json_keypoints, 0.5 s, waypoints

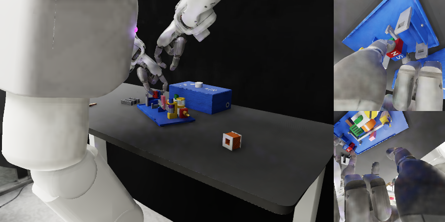R 339 -64 202, 16 8 -98, -16 -98 -10, 28, tips -42 -81 195, -39 -115 195, -19 -80 97, 0 -82 92, 20 -87 81. L 420 75 71, -9 -13 -99, 94 -34 -4, 21, tips -41 86 194, -40 115 196, -17 78 100, 1 80 93, 21 82 84. Camera -416 -699 347, 73 62 -30, 65 -76 0
{"right": {"points": [318.8, -73.7, 320.3, 342.4, -41.1, 204.8, 334.7, -87.8, 199.8], "thumb": [-41.9, -81.0, 195.3], "index": [-38.5, -114.9, 194.8], "middle": [-19.2, -79.8, 96.6], "ring": [0.3, -82.0, 92.4], "little": [20.0, -87.4, 80.9]}, "left": {"points": [431.0, 90.9, 189.6, 439.6, 67.7, 70.4, 400.9, 81.9, 72.0], "thumb": [-41.3, 85.6, 193.9], "index": [-40.1, 115.3, 195.7], "middle": [-16.6, 78.2, 100.3], "ring": [1.2, 79.6, 93.0], "little": [20.8, 82.4, 84.1]}}

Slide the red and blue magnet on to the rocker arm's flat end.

{"right": {"points": [318.9, -73.9, 321.1, 342.5, -40.5, 205.6, 334.5, -88.7, 200.5], "thumb": [-41.8, -81.2, 195.2], "index": [-38.3, -114.3, 194.7], "middle": [-19.2, -79.9, 96.5], "little": [20.0, -87.5, 80.9]}, "left": {"points": [420.3, 76.1, 180.9, 418.0, 58.6, 61.8, 400.5, 68.1, 62.4], "thumb": [-41.3, 85.5, 194.0], "ring": [1.2, 79.7, 92.9]}}
